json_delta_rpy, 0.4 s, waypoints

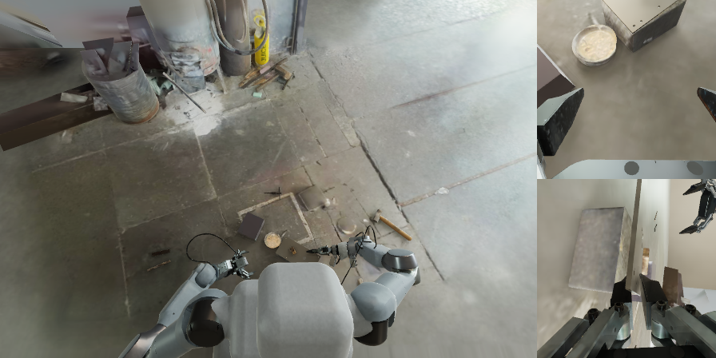R 256 -167 89, -1 95 -31, 0 31 95, 9. L 203 134 136, 26 -66 -71, -92 -38 1, 101. Camera 60 58 1499, 41 -1 -91, -1 -100 0

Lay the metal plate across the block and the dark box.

{"right": {"position": {"x": 2.0, "y": 5.8, "z": 38.4}, "rotation": {"roll": 0.5, "pitch": -0.1, "yaw": 0.0}, "grip": 0.00}, "left": {"position": {"x": 0.0, "y": -0.1, "z": 0.0}, "rotation": {"roll": 0.0, "pitch": 0.0, "yaw": -0.1}, "grip": 1.00}}
